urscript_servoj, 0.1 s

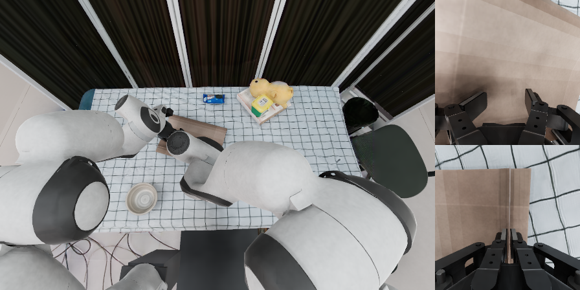R joints 17 29 16 -123 -40 154 126, 494 72 43, 20 -6 -98, -94 25 -21, 5. L joints 3 35 -4 -114 -41 139 -8, 582 160 23, -4 -47 -88, -6 -88 47, 50. Camera 230 -25 842, 38 1 -93, 3 -100 0
servoj([0.2981, 0.5066, 0.2819, -2.1383, -0.6921, 2.6800, 2.1995]) # right
rq_move(241) # right
servoj([0.0482, 0.6028, -0.0773, -1.9885, -0.7155, 2.4238, -0.1415]) # left
rq_move(105) # left

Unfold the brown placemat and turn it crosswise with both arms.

rq_move(255) # right
servoj([0.0456, 0.6038, -0.0765, -1.9893, -0.7121, 2.4234, -0.1443]) # left
